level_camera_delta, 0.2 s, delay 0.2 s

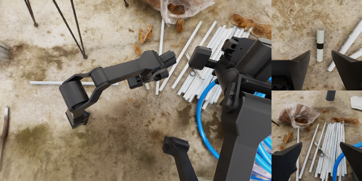R 263 410 186, 22 63 74, 96 0 -28, 86. L 49 662 161, 0 100 -1, 95 0 31, 48. Camera 707, -1 99 17, 100 1 0

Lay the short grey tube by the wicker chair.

L500528501500500500501
